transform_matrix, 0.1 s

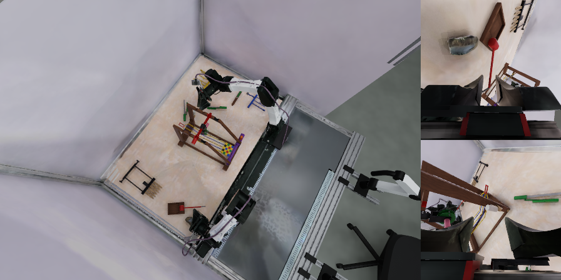R 473 -123 173, 36 87 -34, 53 -49 -69, 79. L 151 408 76, 81 -4 -59, 59 -4 81, 29. Camera 128 300 1298, 15 -24 -96, -84 -54 1
right matrix: 0.766 0.532 0.361 0.473 -0.069 -0.490 0.869 -0.123 0.639 -0.691 -0.338 0.173; gripper: 0.079
left matrix: 0.060 0.590 0.805 0.151 0.998 -0.044 -0.042 0.408 0.011 0.806 -0.591 0.076; gripper: 0.029

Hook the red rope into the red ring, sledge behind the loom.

right matrix: 0.765 0.533 0.361 0.473 -0.069 -0.490 0.869 -0.123 0.640 -0.690 -0.338 0.173; gripper: 0.080
left matrix: 0.066 0.500 0.864 0.156 0.997 -0.073 -0.035 0.408 0.046 0.863 -0.503 0.076; gripper: 0.028
